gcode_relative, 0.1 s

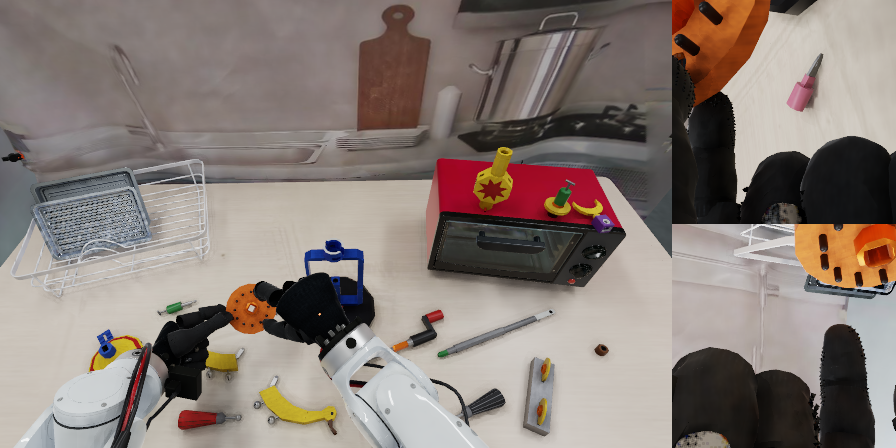R 399 116 187, 11 82 -57, -87 -19 -45, 25, tips -6 -138 192, 1 -173 188, -4 -127 90, 6 -125 86, 10 -127 69. L 419 193 146, 57 -82 6, 52 30 -80, 7, tips -14 152 185, -13 159 175, -11 134 94, -1 132 79, 10 126 67. Camera 95 -10 697, 69 2 -72, 0 -100 -3

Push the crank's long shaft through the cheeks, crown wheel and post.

T1 G91 G1 X-0.3 Y-12.7 Z-3.6 A-0.4 B1.1 C0.3 S27.5
T2 G91 G1 X0.0 Y-0.5 Z0.3 A0.0 B0.0 C0.0 S0.0
